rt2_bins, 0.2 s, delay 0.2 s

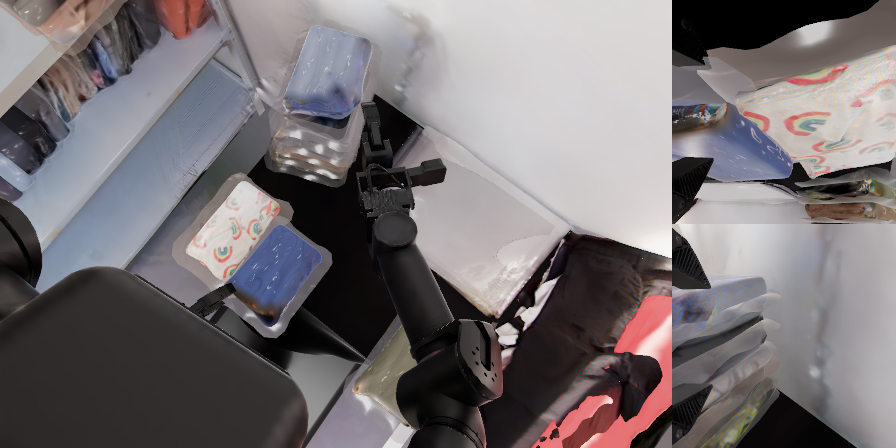R 548 134 203, 64 64 -41, -29 -29 -91, 82. L 40 167 30, 82 -27 -50, 47 -17 86, 78. Camera 194 -49 1044, 14 11 -98, 60 -80 0

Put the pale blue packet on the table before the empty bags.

0 128 128 128 128 128 128 52 128 128 128 128 128 128 61
